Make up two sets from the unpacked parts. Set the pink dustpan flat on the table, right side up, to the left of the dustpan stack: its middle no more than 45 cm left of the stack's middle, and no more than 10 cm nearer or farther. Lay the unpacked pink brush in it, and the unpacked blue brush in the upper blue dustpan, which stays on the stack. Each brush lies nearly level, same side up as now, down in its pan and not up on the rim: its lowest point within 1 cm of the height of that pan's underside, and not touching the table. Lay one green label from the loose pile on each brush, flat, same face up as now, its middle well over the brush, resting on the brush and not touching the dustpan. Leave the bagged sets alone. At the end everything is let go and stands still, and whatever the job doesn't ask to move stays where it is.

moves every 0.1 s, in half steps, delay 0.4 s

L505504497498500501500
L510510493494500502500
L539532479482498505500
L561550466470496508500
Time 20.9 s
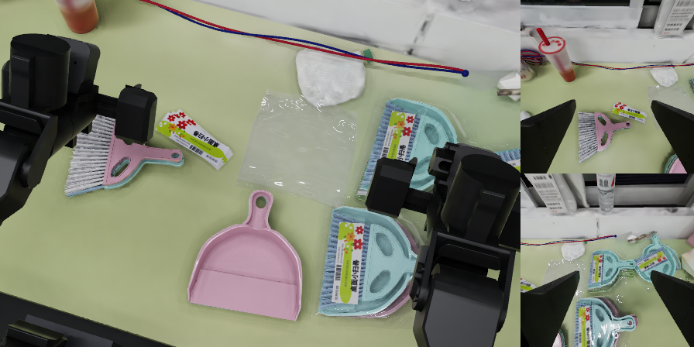C569 R559690325521564574596502471086 L452697359523566571596497471087

L588574452456494513500
L600586445448492513500
L612592437444492514500
L611592435444492514500
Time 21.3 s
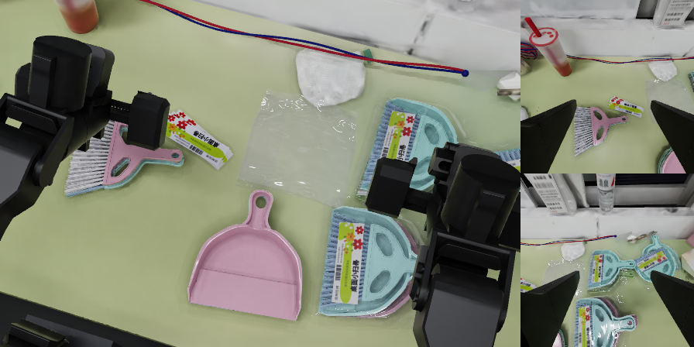C569 R559690325521564574596502471086 L455700357522570568596497471086

L610592438444492514500
L610592438445492511500
L589584450455494509500
L571578459463496506500
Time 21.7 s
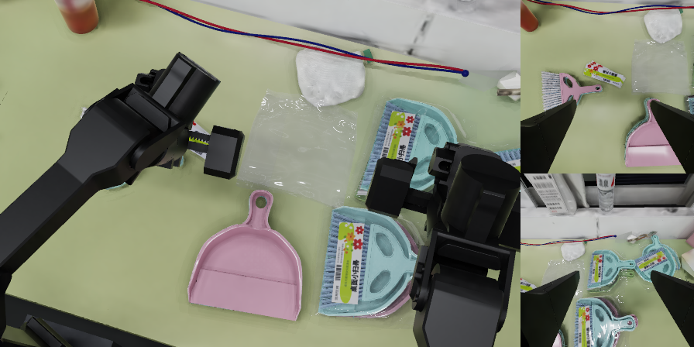C569 R559690325521564574596502471086 L477719344510592537597498478086

L540556478479498502500
L519534489491498501500
L505516497
L503504501
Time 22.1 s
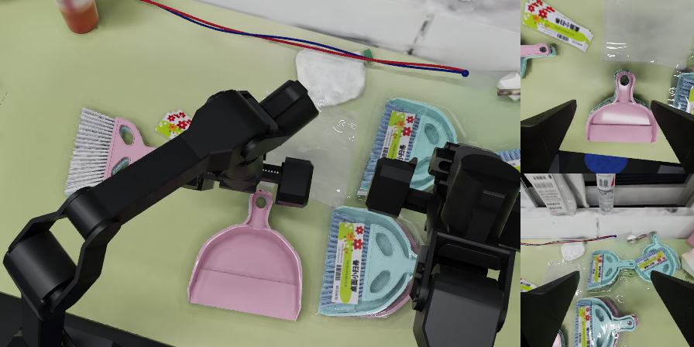C569 R559690325521564574596502471086 L495735333503600506599498483086

hold
hold
hold
hold
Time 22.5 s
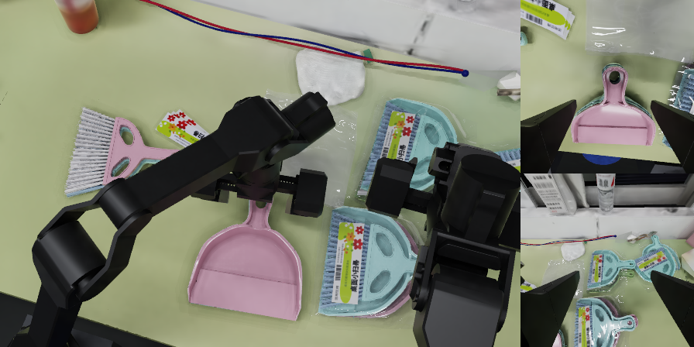C569 R559690325521564574596502471086 L500744330501600496599499484086

L502508499502500499486
L504518499502500496486
L503530498502500496480
L503536498504500495492
L501534497503500498479
L501528497500500500493
L500518500500500500460
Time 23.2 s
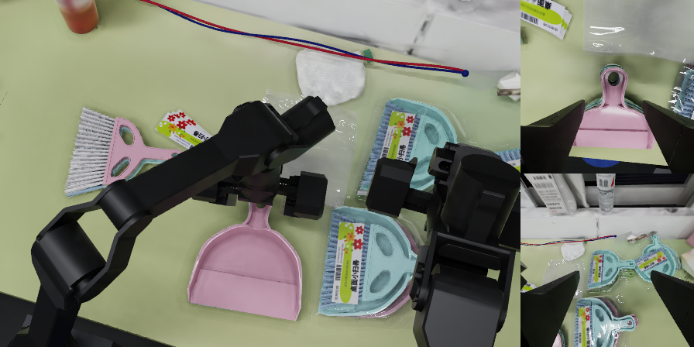C569 R559690325521564574596502471086 L501745330502600497599498484066

L500512500500500500463
L499506498500500500469
L499504498500500500472
L499502498500500500472
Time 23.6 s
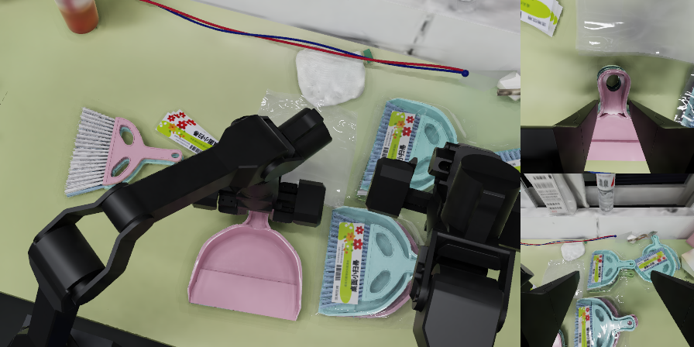C569 R559690325521564574596502471086 L501752329504600499599496484034

L500502500500500500472
hold
hold
hold
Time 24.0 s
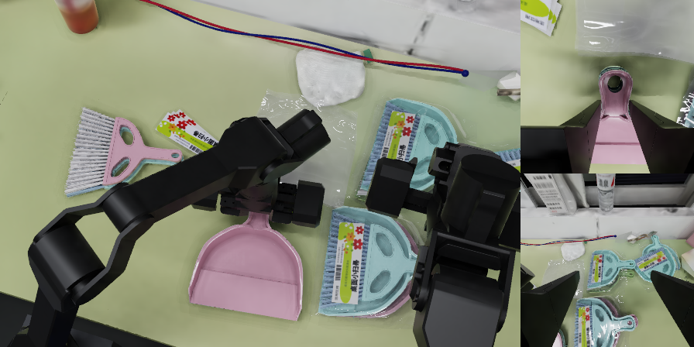C569 R559690325521564574596502471086 L501753329504600499599496484029

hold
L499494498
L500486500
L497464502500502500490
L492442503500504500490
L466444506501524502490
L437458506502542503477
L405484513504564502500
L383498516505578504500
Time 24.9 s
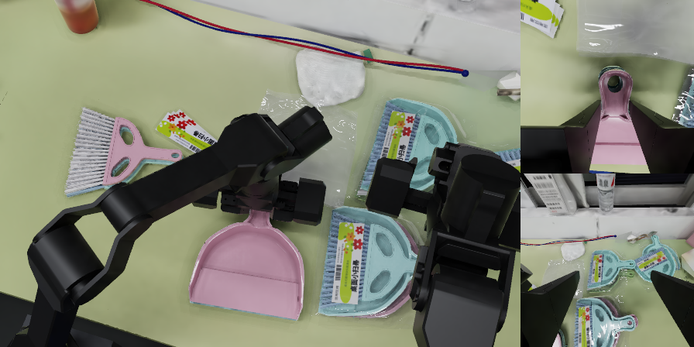C569 R559690325521564574596502471086 L501749329504600499599496484026

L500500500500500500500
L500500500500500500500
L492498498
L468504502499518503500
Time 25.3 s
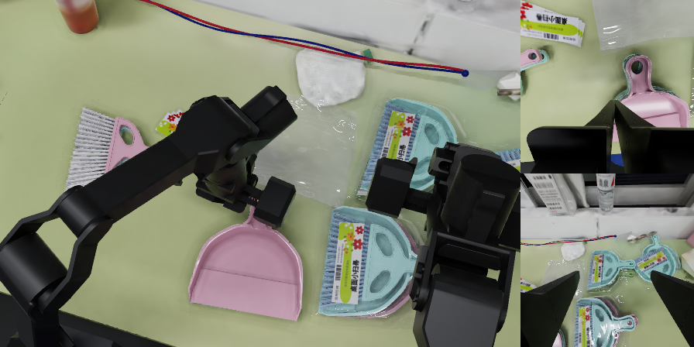C569 R559690325521564574596502471086 L490742330503600498591497460000

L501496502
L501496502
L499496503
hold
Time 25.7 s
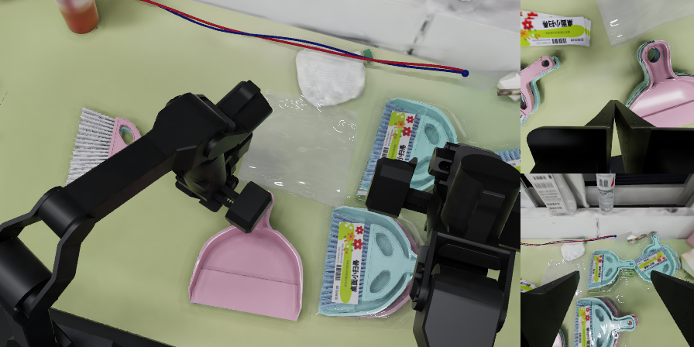C569 R559690325521564574596502471086 L483742331502600498583498444000

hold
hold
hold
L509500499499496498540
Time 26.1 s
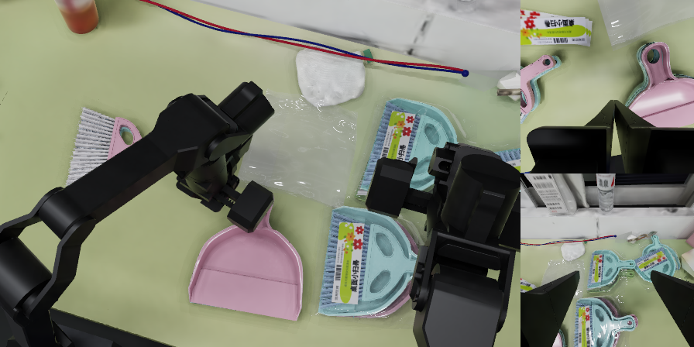C569 R559690325521564574596502471086 L483742331502600499584498446000

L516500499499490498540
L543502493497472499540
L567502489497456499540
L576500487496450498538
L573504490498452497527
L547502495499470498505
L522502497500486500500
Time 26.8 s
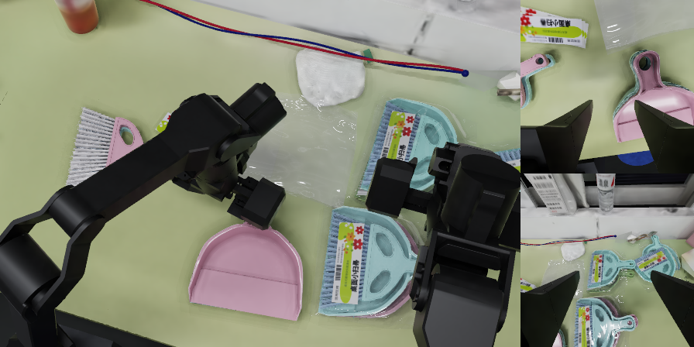C569 R559690325521564574596502471086 L487742331502600498588497452048

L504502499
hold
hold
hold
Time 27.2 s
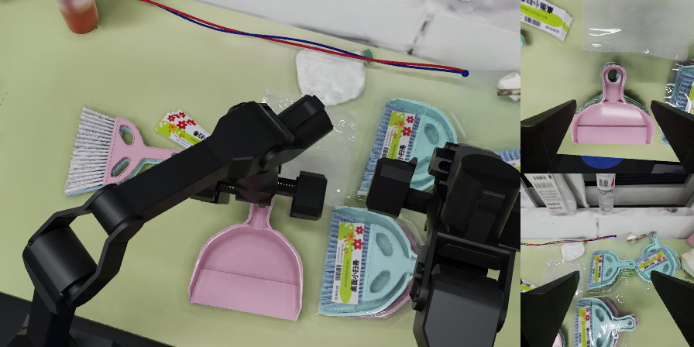C569 R559690325521564574596502471086 L501742329504600499598496482086

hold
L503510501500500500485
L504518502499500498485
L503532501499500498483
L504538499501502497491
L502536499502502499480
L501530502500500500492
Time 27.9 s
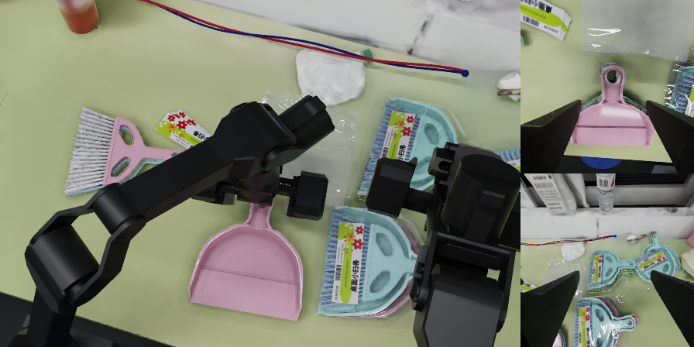C569 R559690325521564574596502471086 L501744329504600499598496483071

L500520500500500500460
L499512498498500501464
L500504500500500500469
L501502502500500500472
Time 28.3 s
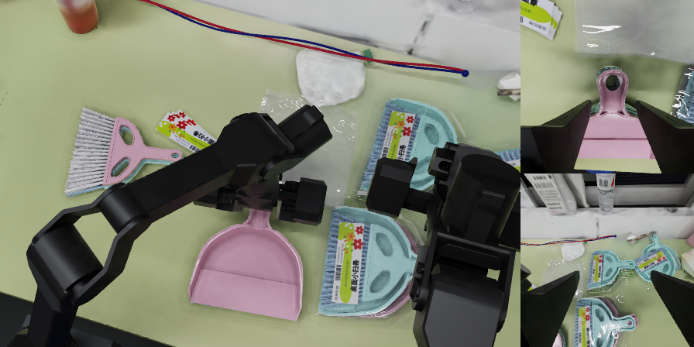C569 R559690325521564574596502471086 L502750329505600499598495482044

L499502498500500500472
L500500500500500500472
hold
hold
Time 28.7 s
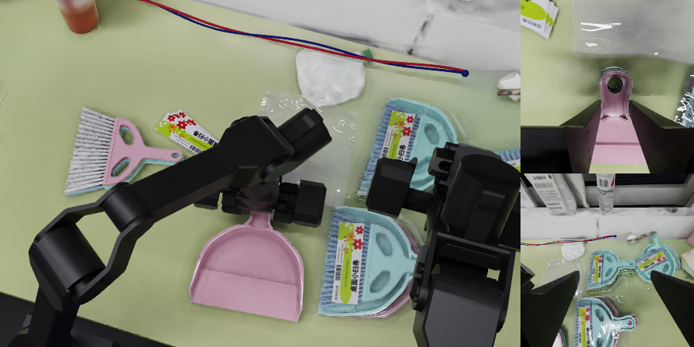C569 R559690325521564574596502471086 L501752329505600499598495482029

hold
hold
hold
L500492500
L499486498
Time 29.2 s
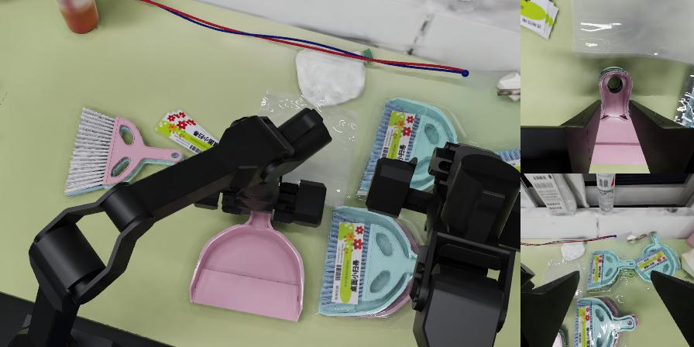C569 R559690325521564574596502471086 L502752329505600499598495482029

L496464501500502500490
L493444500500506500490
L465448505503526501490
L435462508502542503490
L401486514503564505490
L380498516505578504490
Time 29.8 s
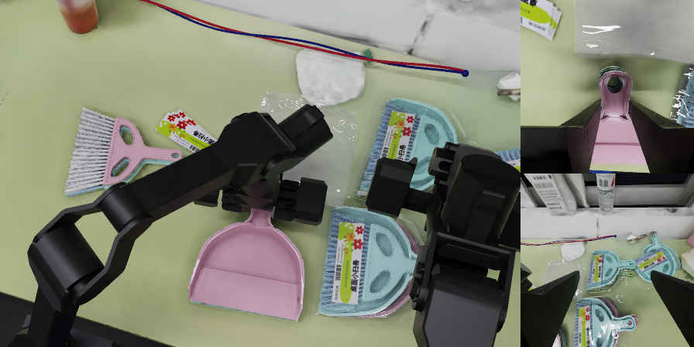C569 R559690325521564574596502471086 L501748330505600499598495481029

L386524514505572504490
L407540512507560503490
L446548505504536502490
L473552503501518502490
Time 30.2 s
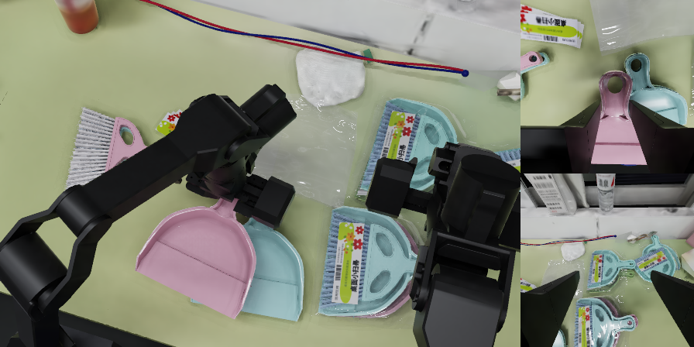C569 R559690325521564574596502471086 L486742331503600498587497450029

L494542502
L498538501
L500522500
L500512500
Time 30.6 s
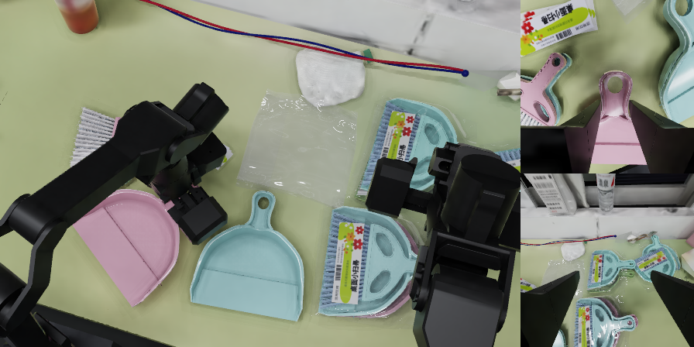C569 R559690325521564574596502471086 L470749332502600499563498422029

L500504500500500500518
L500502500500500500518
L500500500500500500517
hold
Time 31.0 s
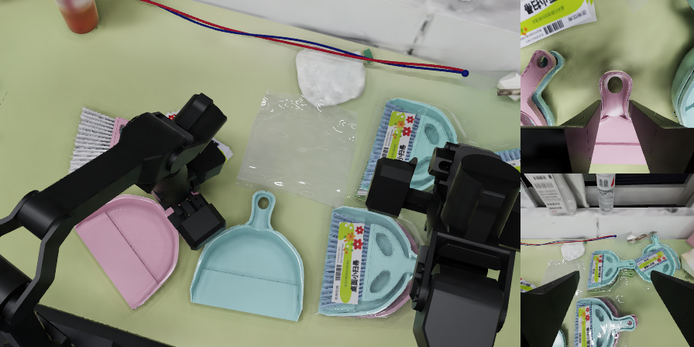C569 R559690325521564574596502471086 L469755332501600500563499422029

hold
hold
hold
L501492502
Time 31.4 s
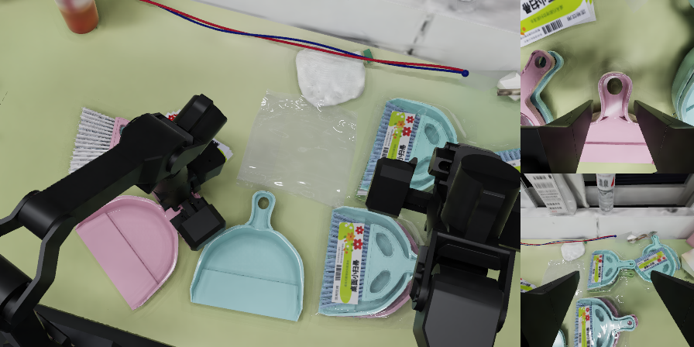C569 R559690325521564574596502471086 L469756332502600500562499422046

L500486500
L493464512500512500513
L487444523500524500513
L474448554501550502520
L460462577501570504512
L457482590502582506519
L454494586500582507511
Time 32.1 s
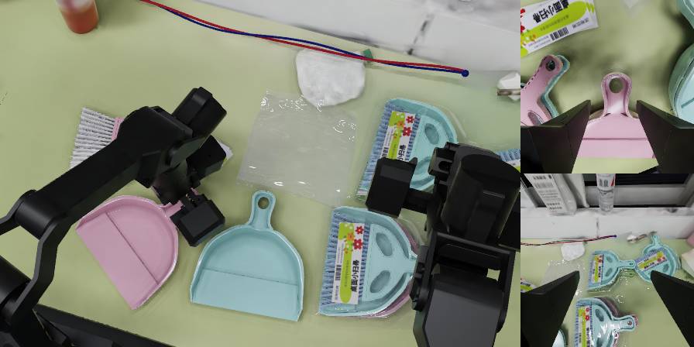C569 R559690325521564574596502471086 L469751334502600500558499419057

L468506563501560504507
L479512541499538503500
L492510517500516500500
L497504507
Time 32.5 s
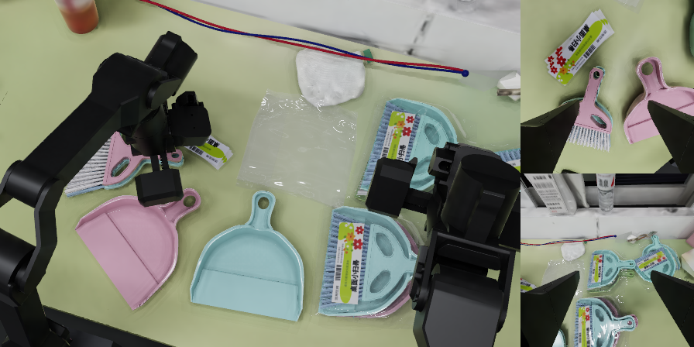C569 R559690325521564574596502471086 L461745348500600498514498401083

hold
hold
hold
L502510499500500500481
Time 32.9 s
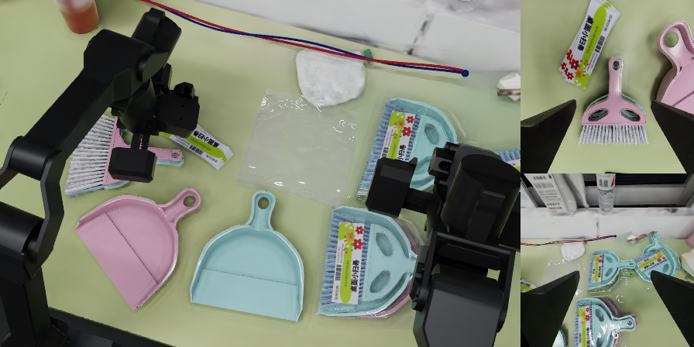C569 R559690325521564574596502471086 L457746355498600497490497401087

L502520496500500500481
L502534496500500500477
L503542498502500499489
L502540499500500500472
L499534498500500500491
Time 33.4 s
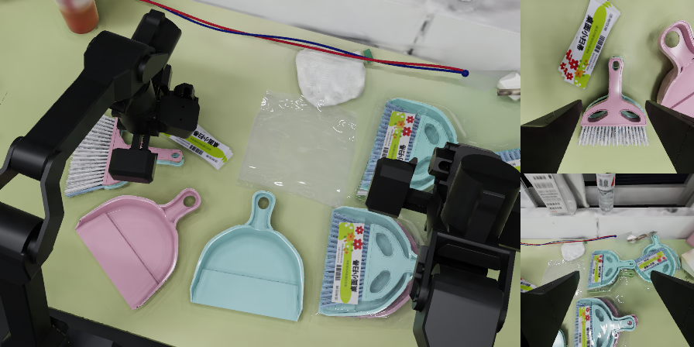C569 R559690325521564574596502471086 L457748355498600498490497401067

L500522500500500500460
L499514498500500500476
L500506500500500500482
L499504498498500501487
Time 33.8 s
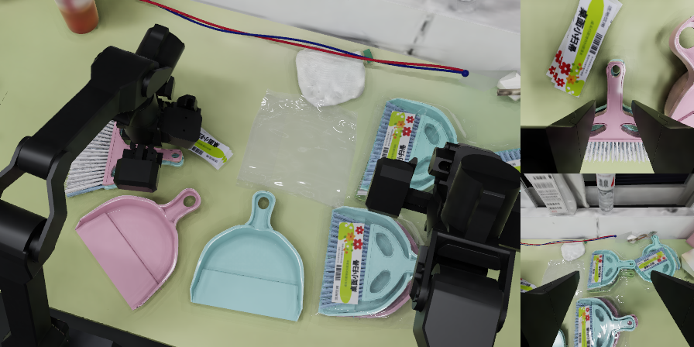C569 R559690325521564574596502471086 L457755354498600498490498401032

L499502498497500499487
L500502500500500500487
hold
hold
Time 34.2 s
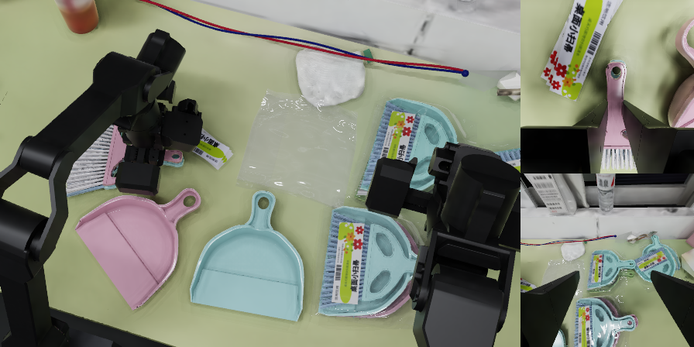C569 R559690325521564574596502471086 L457757354498600499490498401013

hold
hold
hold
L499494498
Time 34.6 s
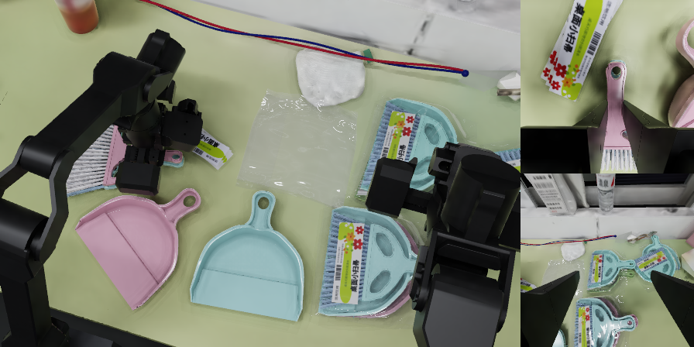C569 R559690325521564574596502471086 L457757354499600498490498400013

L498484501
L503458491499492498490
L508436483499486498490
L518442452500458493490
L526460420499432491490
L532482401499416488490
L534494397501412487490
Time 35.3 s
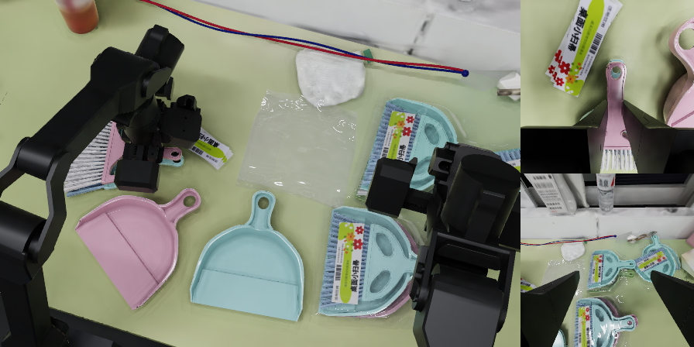C569 R559690325521564574596502471086 L457752354499600498493498400013

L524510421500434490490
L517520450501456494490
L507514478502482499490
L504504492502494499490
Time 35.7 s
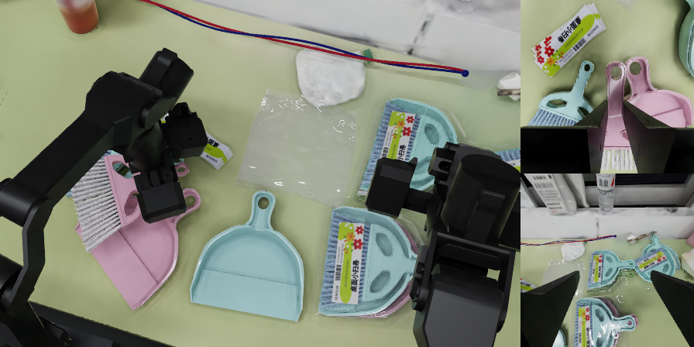C569 R559690325521564574596502471086 L463745338504600499539497408013

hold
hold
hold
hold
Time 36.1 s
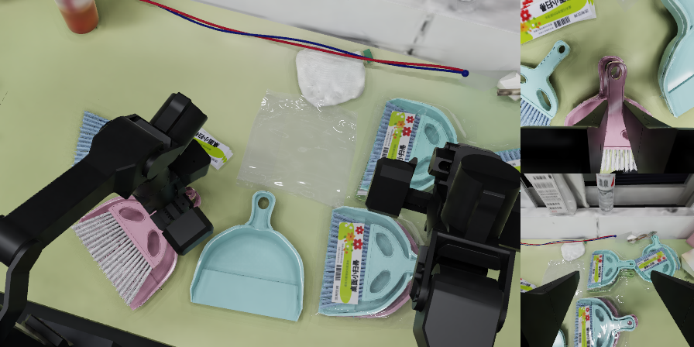C569 R559690325521564574596502471086 L466747329507600501563497422013

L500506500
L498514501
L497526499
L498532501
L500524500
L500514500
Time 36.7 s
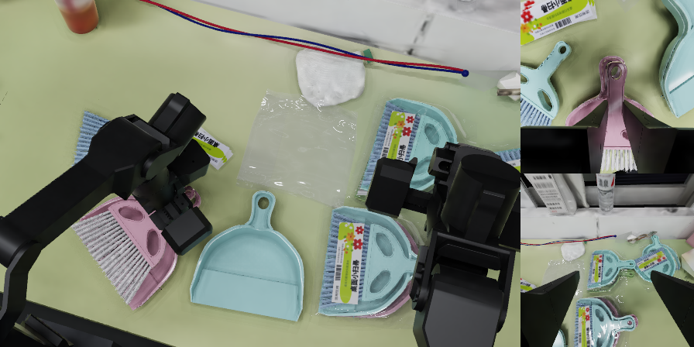C569 R559690325521564574596502471086 L466748329507600502562497422013

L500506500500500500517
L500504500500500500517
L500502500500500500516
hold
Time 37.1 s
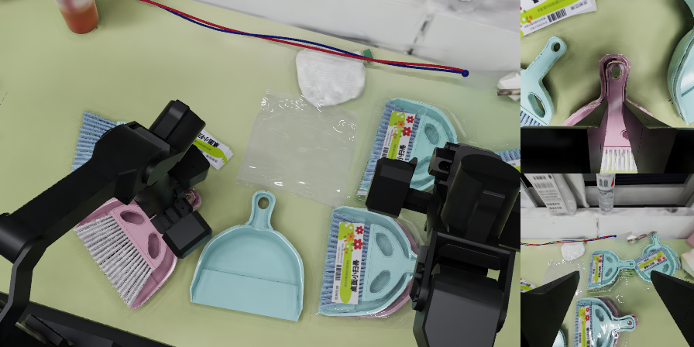C569 R559690325521564574596502471086 L466753329507600502563497422013

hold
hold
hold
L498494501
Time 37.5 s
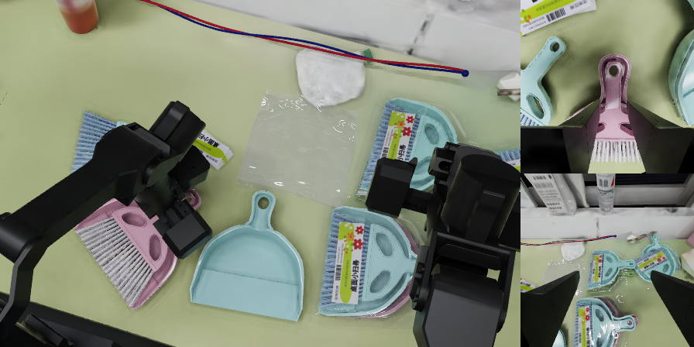C569 R559690325521564574596502471086 L466753329507600502563497422030

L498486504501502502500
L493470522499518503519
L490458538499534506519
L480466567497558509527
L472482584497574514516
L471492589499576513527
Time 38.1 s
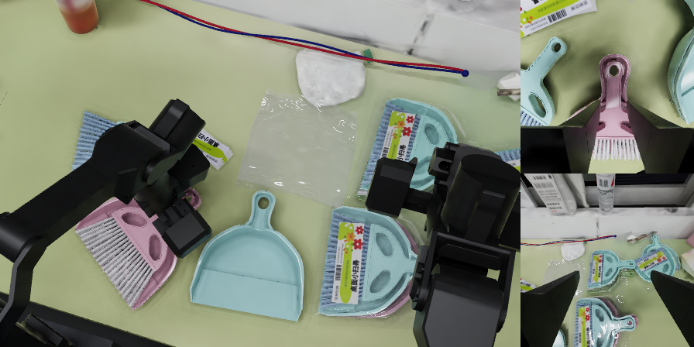C569 R559690325521564574596502471086 L466753329507600502562497422030

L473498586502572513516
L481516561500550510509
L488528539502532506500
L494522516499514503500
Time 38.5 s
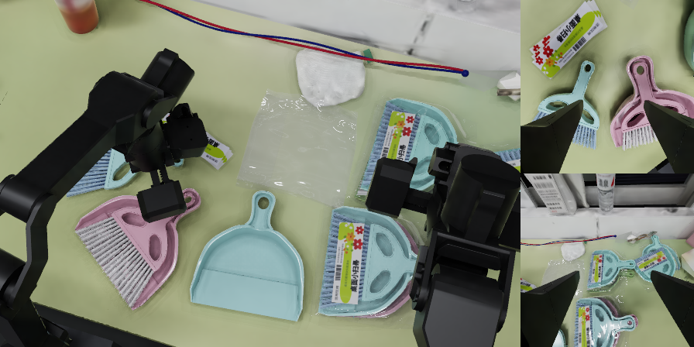C569 R559690325521564574596502471086 L461746343501600498524498403073

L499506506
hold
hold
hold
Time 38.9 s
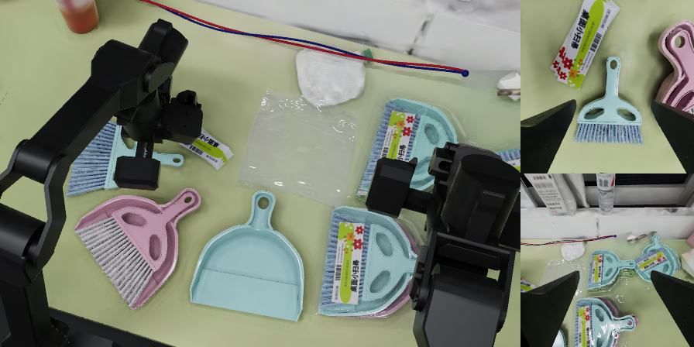C569 R559690325521564574596502471086 L457750354495600498492498400087

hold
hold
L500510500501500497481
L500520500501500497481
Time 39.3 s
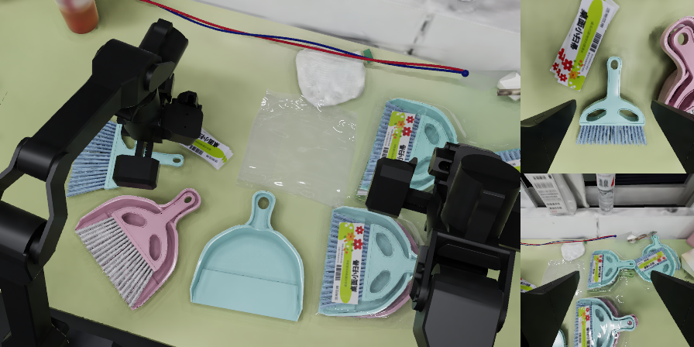C569 R559690325521564574596502471086 L457750354495600498491497400087

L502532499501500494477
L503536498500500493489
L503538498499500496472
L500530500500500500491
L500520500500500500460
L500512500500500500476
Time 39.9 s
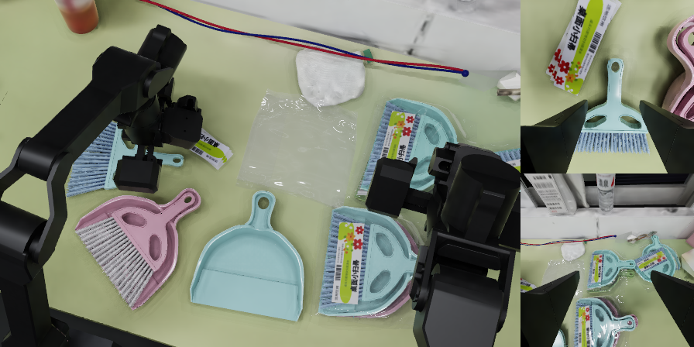C569 R559690325521564574596502471086 L457754354497600498491498400060

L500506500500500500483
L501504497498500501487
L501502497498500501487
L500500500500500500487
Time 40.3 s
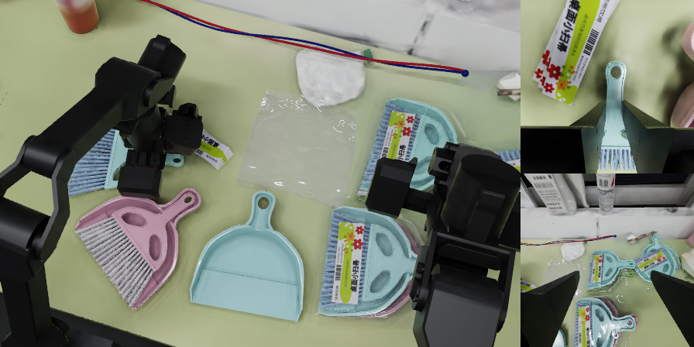C569 R559690325521564574596502471086 L457760354499600498491498400015

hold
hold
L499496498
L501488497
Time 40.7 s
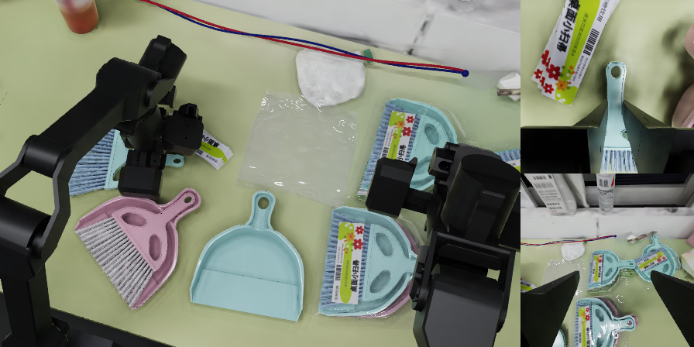C569 R559690325521564574596502471086 L457760354499600498491498400013

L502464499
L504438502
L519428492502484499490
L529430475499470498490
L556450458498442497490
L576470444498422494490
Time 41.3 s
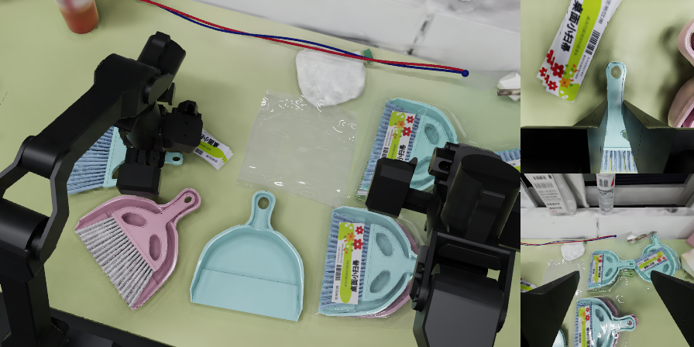C569 R559690325521564574596502471086 L457756354499600498491498400013

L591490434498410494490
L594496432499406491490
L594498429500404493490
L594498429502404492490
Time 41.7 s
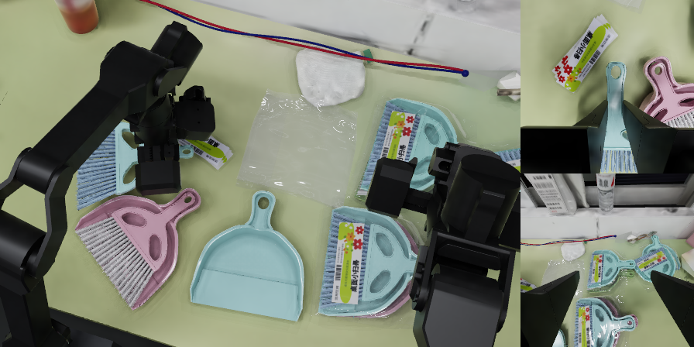C569 R559690325521564574596502471086 L465745348499600497519497402013

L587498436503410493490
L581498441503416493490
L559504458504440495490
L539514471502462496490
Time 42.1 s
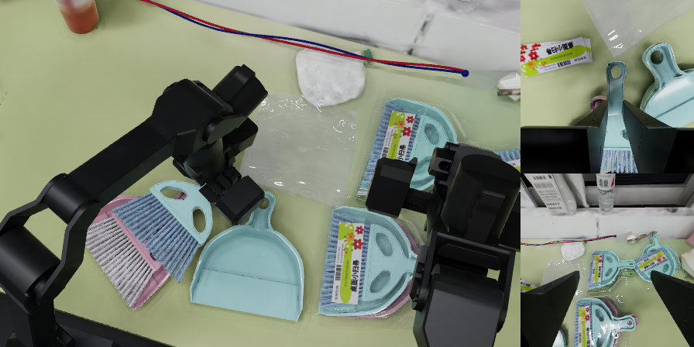C569 R559690325521564574596502471086 L482744337503600499570497428013

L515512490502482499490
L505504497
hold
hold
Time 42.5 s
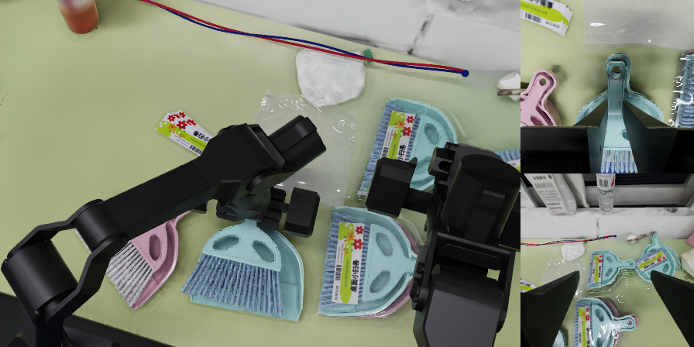C569 R559690325521564574596502471086 L499745325505600505598496479013

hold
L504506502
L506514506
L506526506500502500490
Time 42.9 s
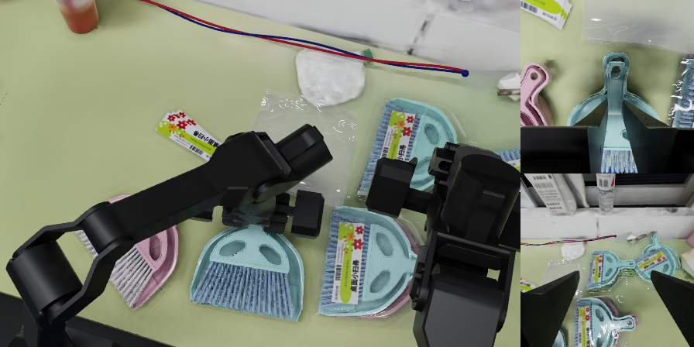C569 R559690325521564574596502471086 L500746325504600506599497484013

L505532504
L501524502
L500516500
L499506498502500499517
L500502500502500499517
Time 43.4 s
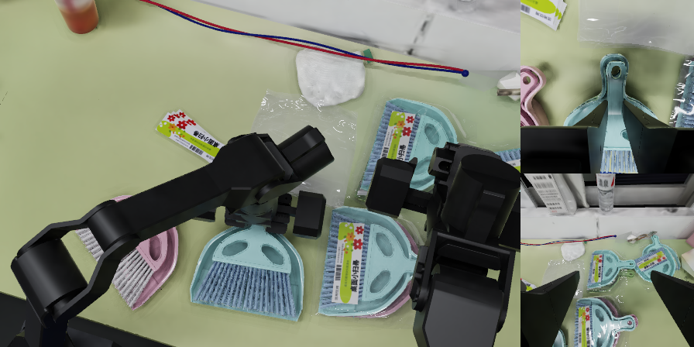C569 R559690325521564574596502471086 L501749325504600506599497483013

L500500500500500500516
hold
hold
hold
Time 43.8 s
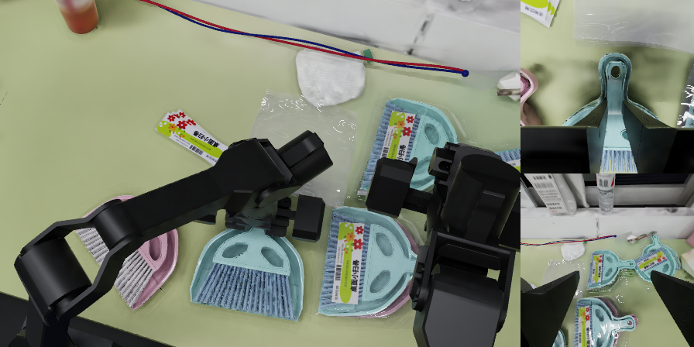C569 R559690325521564574596502471086 L501753325505600506598497483023

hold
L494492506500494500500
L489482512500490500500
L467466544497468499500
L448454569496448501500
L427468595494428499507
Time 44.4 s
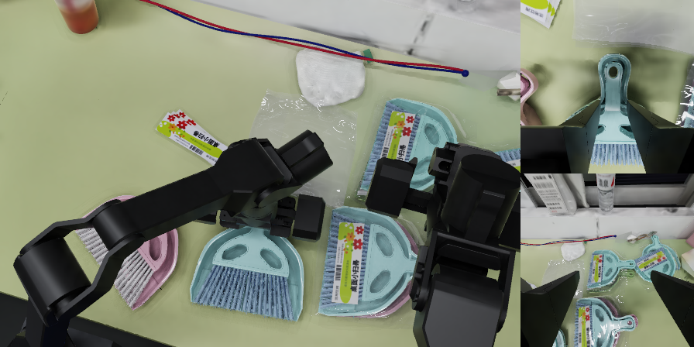C569 R559690325521564574596502471086 L501752326505600506598496483030

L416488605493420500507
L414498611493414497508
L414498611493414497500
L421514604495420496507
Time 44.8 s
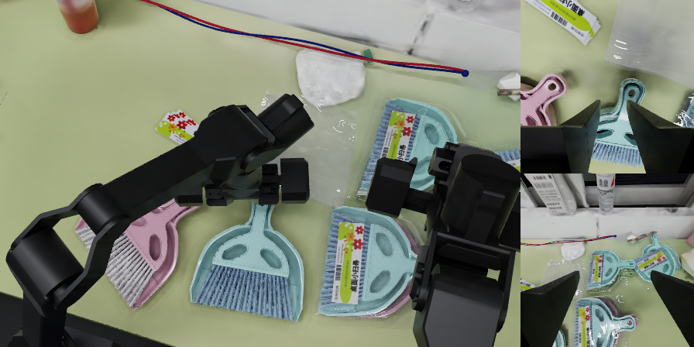C569 R559690325521564574596502471086 L493746336503600506599497509031

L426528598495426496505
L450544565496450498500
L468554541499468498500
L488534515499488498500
